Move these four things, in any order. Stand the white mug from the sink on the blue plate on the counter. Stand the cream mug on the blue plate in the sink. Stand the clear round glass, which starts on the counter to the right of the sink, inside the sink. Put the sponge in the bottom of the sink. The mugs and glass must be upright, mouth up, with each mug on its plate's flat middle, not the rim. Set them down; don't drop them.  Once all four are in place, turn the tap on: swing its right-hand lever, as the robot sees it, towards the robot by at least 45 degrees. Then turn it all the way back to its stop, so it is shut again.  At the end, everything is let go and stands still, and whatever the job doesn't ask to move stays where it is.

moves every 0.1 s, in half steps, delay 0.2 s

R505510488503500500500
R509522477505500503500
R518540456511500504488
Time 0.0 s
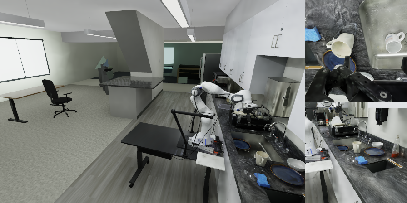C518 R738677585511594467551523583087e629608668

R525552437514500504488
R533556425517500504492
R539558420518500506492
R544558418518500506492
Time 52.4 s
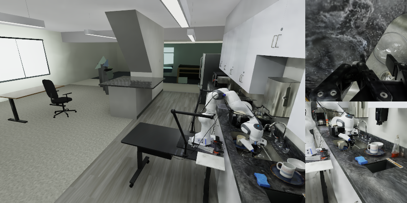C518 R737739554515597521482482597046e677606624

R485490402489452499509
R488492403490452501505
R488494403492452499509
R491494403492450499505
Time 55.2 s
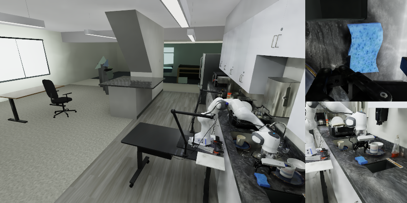C518 R715732489498600500405498532085e680625596

R527500498500494494500
R527500498500494494500
R523500499
R517502499
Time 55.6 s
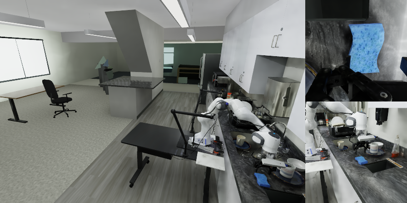C518 R717732489499600500405499530085e680625595

R510502499
hold
hold
hold
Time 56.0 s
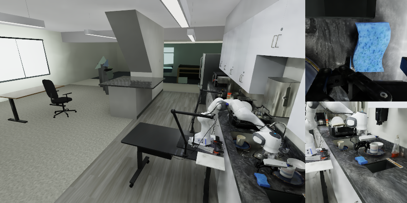C518 R719732488500600500404500528085e680626595

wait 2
R500514500
R499530498500502500500
R499560496
R500584494
R501594492
R501584492
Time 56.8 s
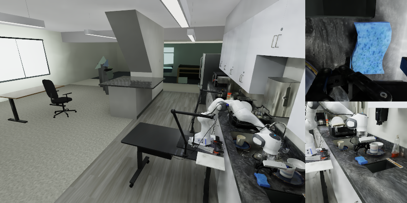C518 R718738489499600502404499529085e681628593

R502568493
R502540493
R503516495
R503502495
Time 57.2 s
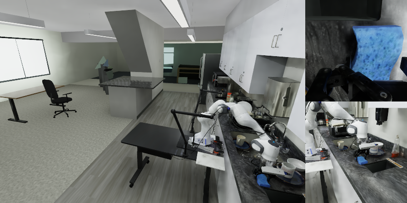C518 R718750488499600502404498529085e682632590

R503496495
R503496495496502498460
R503498495496502498460
R503498497496502498460
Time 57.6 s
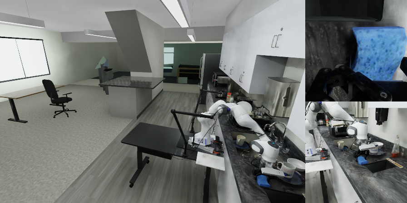C518 R718750488499600502404499529081e682633589

R503500500499502498460
R500500503499502498460
R500502506500502500460
R500502506500502500460
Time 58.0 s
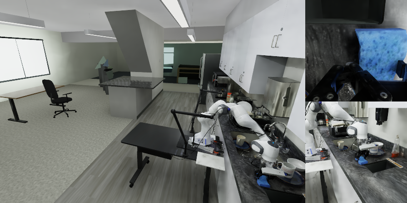C518 R719750487500600500404500529060e682633589

R500502506
R500500506
R500500506
R500500506
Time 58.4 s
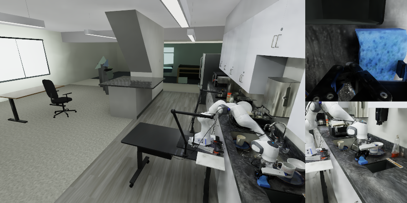C518 R719750487500600500404500529060e682633589

R500478506
R500454506
R500434506
R497418505
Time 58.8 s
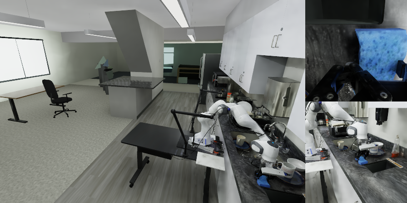C518 R719749487500600500405500530060e682632590

R496434508
R495456510
R494478508
R494492508
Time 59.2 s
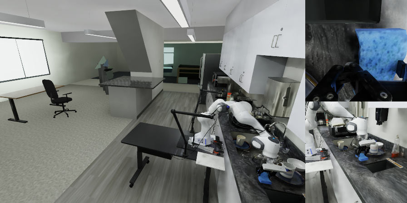C518 R719740487501600498405501530060e681629592

R495496507
R495494504
R496492501
R497492500
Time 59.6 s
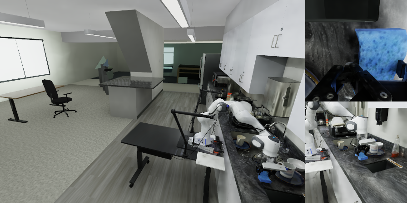C518 R719740488501600500405501530060e681628593

R499492496
R500494494
R500498494
R500500494
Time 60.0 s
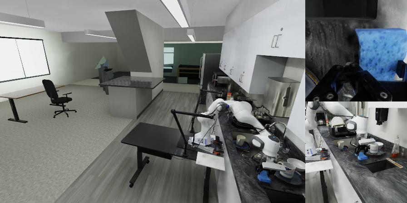C518 R719739488500600500405500530060e681628593

R499502496
R499504496
R500504497
R500504497
R500504497
R500504497
R500504497
R500504497
R500502497
hold
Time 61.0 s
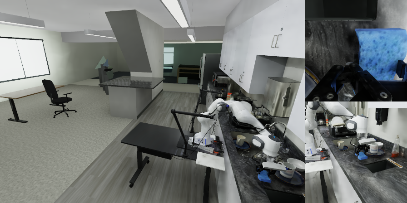C518 R719739488500600501405500530060e681628593

hold
hold
hold
hold
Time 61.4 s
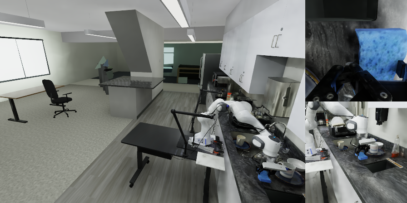C518 R719739488500600500405500530060e681628593

R506500516
R512500532
R521500558
R526500583
R526496599
R528490607
R528488613496504501490
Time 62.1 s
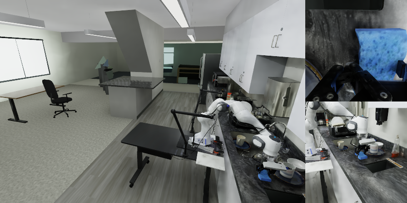C518 R723740495500600503404500528060e681626595

R523486611494504500490
R523488611494504500490
R523490611494504500490
R524490608494504500490
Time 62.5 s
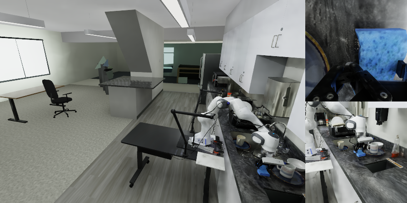C518 R730740508500600503404499528060e682620602

R527492606493504501490
R528492605493504501490
R528492602494504500490
R532492599494504500490
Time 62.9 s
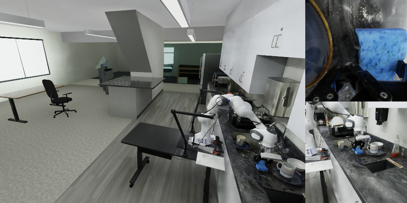C518 R736740522500600503404499528060e682616608

R535490597493504498490
R535490591493504498490
R539492590493504498490
R542492587494504500490
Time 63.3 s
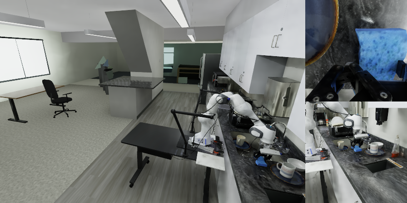C518 R744740534500600503404499528060e683613614

R544494583494504500490
R549494579493504498490
R552494577493504498490
R551494572493504498490
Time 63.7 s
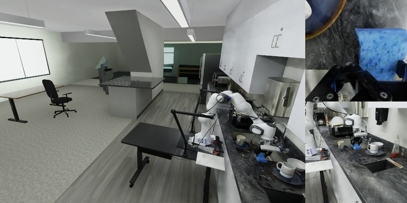C518 R753739546499600503404498528060e685611618

R554494570493504498490
R558496566493504498490
R557496562495504497490
R562502560495504497490
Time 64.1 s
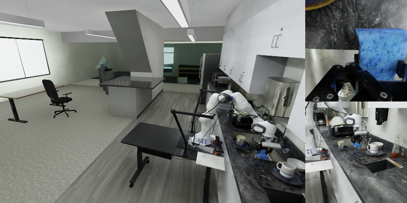C518 R763739556499600502404498527060e687611621

R566508557496506498490
R568512552496506498490
R567532548496504498490
R563552544
